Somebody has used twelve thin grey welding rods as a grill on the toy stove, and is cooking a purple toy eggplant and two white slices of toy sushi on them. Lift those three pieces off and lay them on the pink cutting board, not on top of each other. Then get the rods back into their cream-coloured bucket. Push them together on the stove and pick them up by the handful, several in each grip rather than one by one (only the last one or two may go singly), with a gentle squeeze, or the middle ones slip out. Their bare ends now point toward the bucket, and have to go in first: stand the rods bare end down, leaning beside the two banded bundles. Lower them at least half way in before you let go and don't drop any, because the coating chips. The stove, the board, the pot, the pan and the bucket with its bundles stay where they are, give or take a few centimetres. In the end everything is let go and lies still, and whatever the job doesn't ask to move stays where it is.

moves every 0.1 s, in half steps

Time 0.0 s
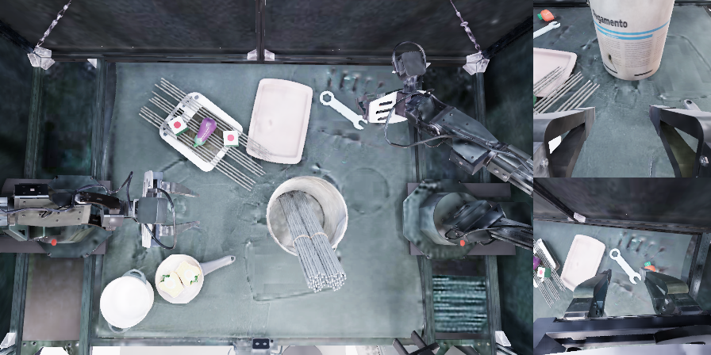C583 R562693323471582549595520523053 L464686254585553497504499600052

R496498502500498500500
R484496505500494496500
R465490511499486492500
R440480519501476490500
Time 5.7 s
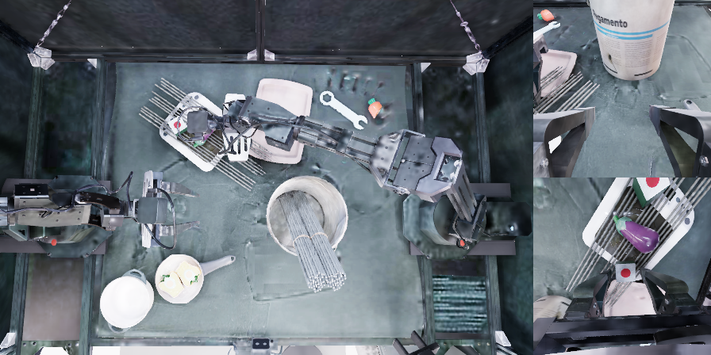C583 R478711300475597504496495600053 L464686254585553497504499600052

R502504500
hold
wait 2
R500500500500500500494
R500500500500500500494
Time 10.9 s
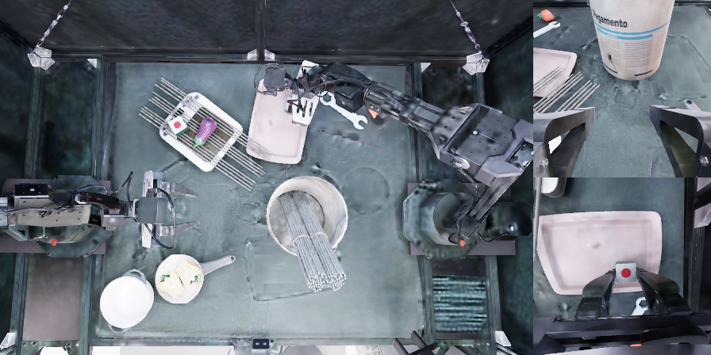C583 R518719325477597509519495598036 L464686254585553497504499600052

hold
R502502500500500500517 L503500516502494502500
R502500500500500500517 L505502535504488504500
R500500500500500500511 L509500557507480509500
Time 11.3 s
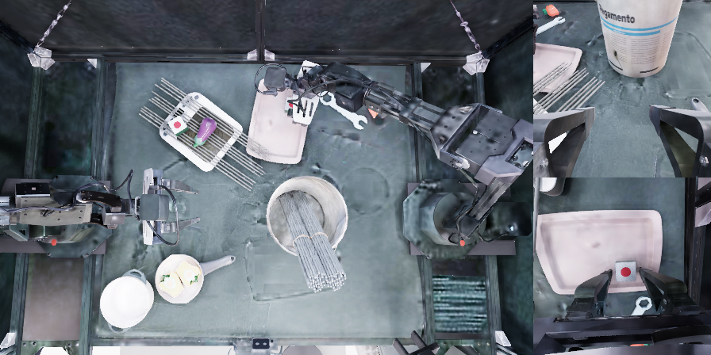C583 R519720325477597509519496598051 L464687257584555501500498600052

L510498573509476511500
R500470500 L507500581509474513500
R500442498 L505498583509474513500
R511418491505500516500 L499500580507474515500
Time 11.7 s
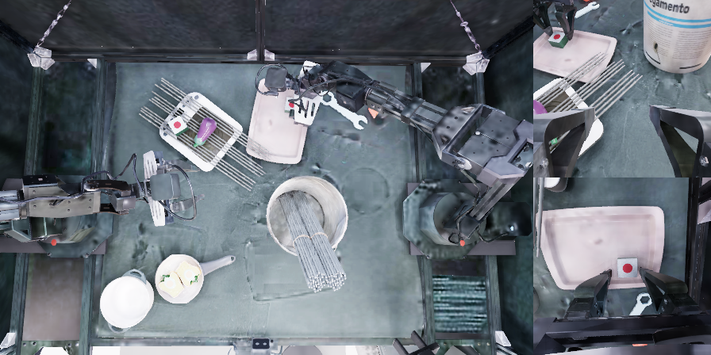C583 R520717324477597507519497598052 L464689270577562517485492599052

R520406484509500533500 L495500576505476514500
R519430486508500529500 L497498554501482510500
R526444478507502533500 L493500554499480512500
R533450467507500539500 L490502563501478516500
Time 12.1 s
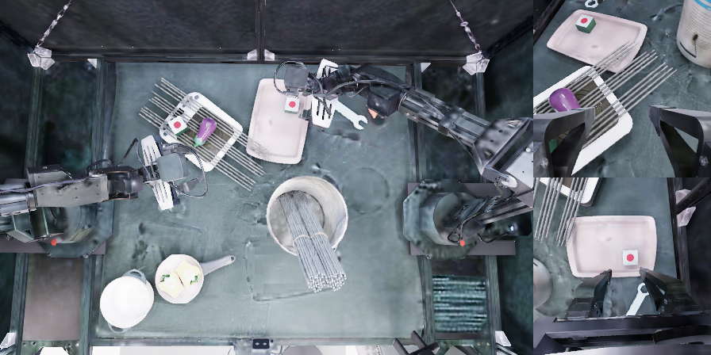C583 R524706320460591510517496598052 L463690280568569526474488596052

R541444463508502545500 L481506575498474520500
R543446464506504547500 L477506576496474522500
R544448462506504547500 L471508574492474523500
R544448462504504547500 L468508569490474523500
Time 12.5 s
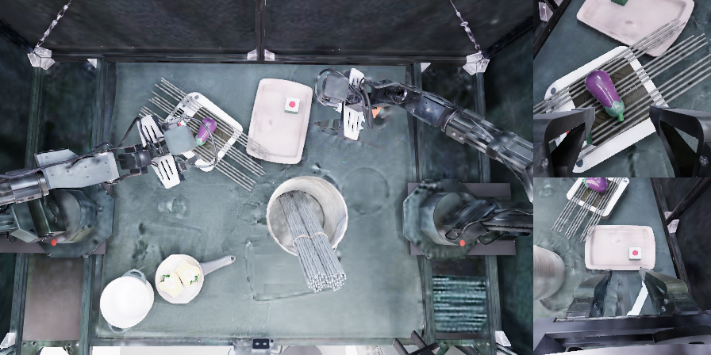C583 R532696314437576515516494599052 L458693293552579533462486592052

R544450460502504548500 L462510565484476525500
R542452460502504546500 L463508559480478524500
R527468472497504532500 L477502538485484515500
R520472474498502528500 L481498528485488511500
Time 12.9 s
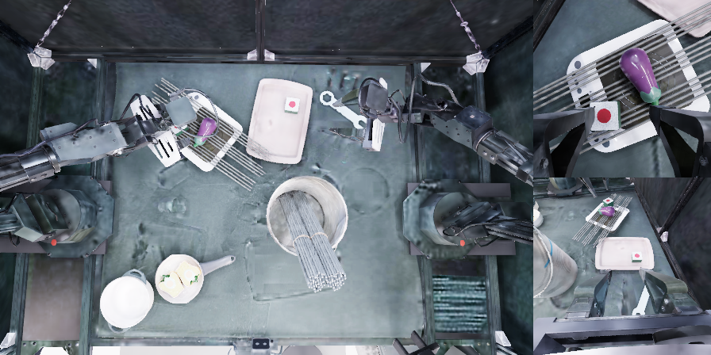C583 R539689308421559518518495598052 L452696302536588529454490588052

R521476472500500528500 L484498525483490511500
R522474474500500526500 L482498524483490511500
R516480479498500520500 L484496523487492507500
R512484481498500518500 L491494515490496503500
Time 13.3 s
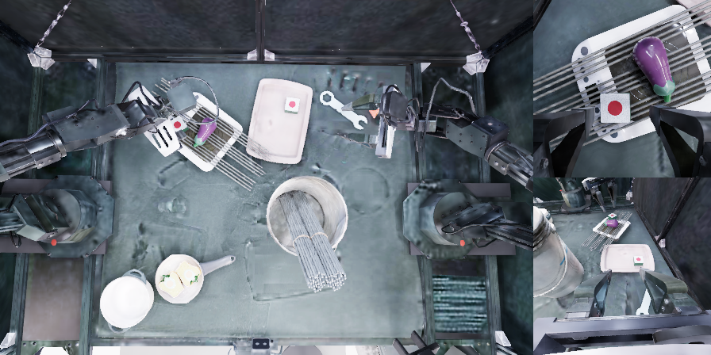C583 R543684305414547519519496598052 L449697305529593522450495587052

R510488483499498516500 L495492512490496501500
R509488485499498514500 L497490512490496501500
R509490487497498512500 L497490512492498501500
R509490487497498512500 L497490510492498499500
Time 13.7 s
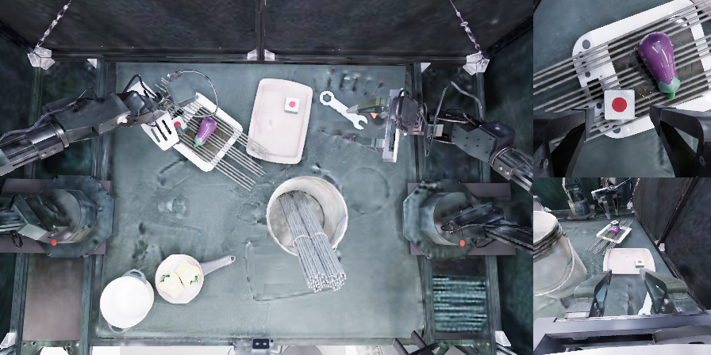C583 R545682303411541519519496598052 L448697306526595515449500586052

R507490487499498512500 L497490510494498499500
R507492487499498512500 L497490510494498499500
R503496490497500508500 L499490508
R501498494 L501490508
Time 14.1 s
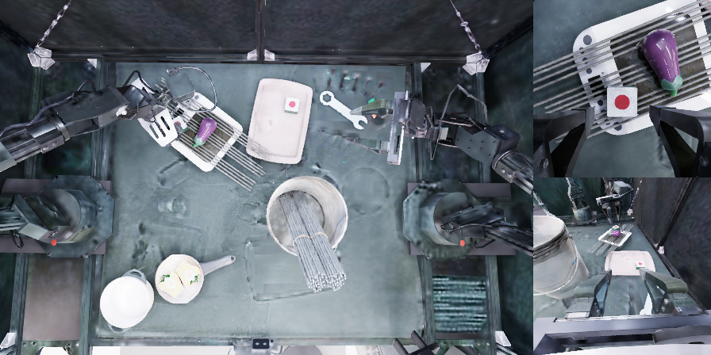C583 R546681302409536519519496598052 L447697306526596512448503585052

R498500496 L503490506
R498502496 L503488508
R498500498 L503488506
R496500496 L502490504
